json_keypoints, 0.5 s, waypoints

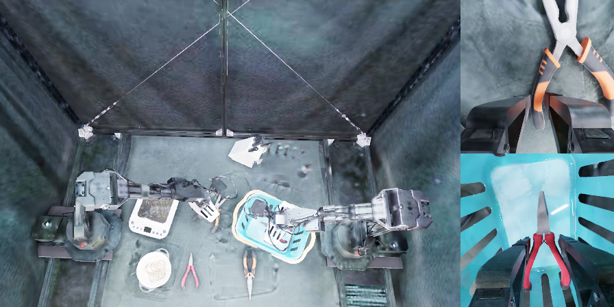R 31 -188 62, 8 11 -99, 88 -47 2, 30. L 91 82 13, -1 2 -100, -69 -73 -1, 15. Camera -241 -26 1255, 43 0 -90, 3 -100 1
{"right": {"points": [21.1, -201.7, 180.9, 9.1, -176.0, 61.7, 53.3, -199.9, 62.7]}, "left": {"points": [91.7, 78.9, 132.7, 78.6, 69.1, 12.6, 102.5, 94.2, 12.9]}}

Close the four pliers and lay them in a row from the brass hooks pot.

{"right": {"points": [20.9, -196.4, 194.6, 22.1, -175.3, 76.1, 39.8, -184.6, 76.3]}, "left": {"points": [91.1, 97.3, 138.7, 65.2, 73.5, 18.5, 114.8, 125.8, 19.0]}}
